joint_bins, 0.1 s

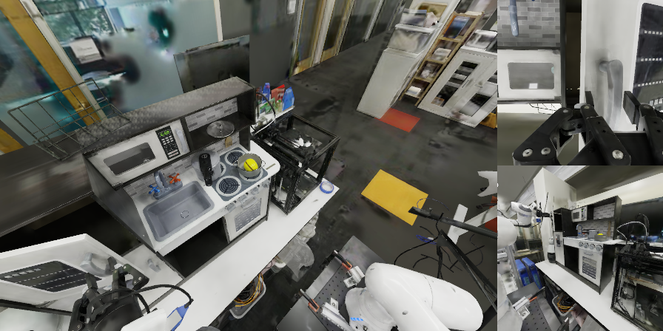R joints -59 -73 83 -101 12 161 58, 516 590 524, 99 6 -9, -6 100 -1, 41. Camera 222 411 987, 52 -43 -74, -64 -77 -1

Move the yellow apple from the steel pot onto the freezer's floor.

128 128 128 128 128 128 128 117
